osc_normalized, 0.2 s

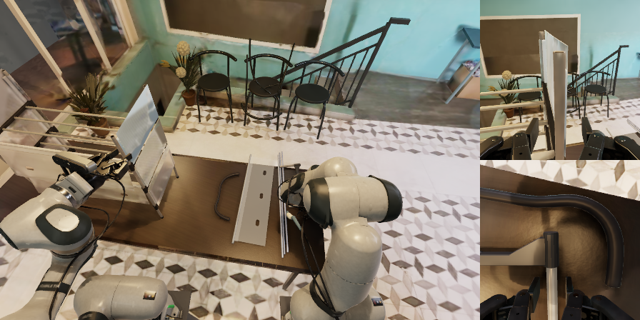R 501 -331 14, 8 1 -100, -99 -11 -8, 34. L 392 382 523, 92 -32 -22, -33 -94 0, 55. Camera -97 -42 1116, 63 3 -78, 4 -100 0

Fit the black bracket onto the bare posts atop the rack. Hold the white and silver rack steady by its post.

[0.000, -0.003, 0.000, 0.000, 0.000, 0.000, 0.32, 0.000, 0.000, 0.000, 0.000, 0.000, 0.000, -0.14]
